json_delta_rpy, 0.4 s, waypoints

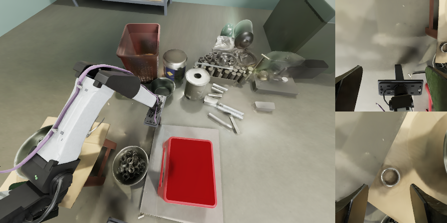R 209 165 353, 69 43 -59, 53 -85 1, 56. L 270 351 510, 46 -1 -89, 0 -100 1, 87. Camera -150 0 811, 11 -46 -88, -97 -24 0

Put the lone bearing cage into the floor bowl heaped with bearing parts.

{"right": {"position": {"x": 2.7, "y": 11.9, "z": -2.4}, "rotation": {"roll": 3.0, "pitch": 0.6, "yaw": 4.2}, "grip": 0.59}}
